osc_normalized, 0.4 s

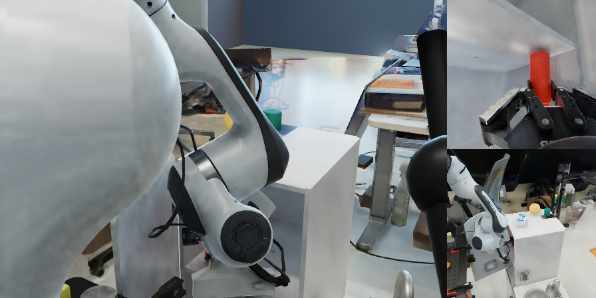R 617 277 -159, 62 61 -49, -69 72 1, 33. Camera -92 -243 341, 77 54 -35, 58 -82 0

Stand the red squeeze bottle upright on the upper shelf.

[0.001, 0.002, 0.001, 0.002, 0.002, 0.003, 1.00]
